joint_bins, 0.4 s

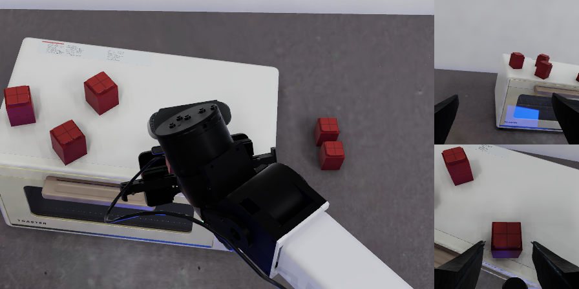R joints 37 100 97 -40 19 16, 424 -50 250, 72 16 -68, 23 -97 0, 48. L joints 2 16 23 -7 14 -11, 244 265 273, 97 -23 -4, -22 -95 20, 93. Camera -2 -6 921, 55 -10 -83, -5 -99 9

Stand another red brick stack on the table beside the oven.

125 136 122 143 125 124 14 128 128 128 128 128 128 253
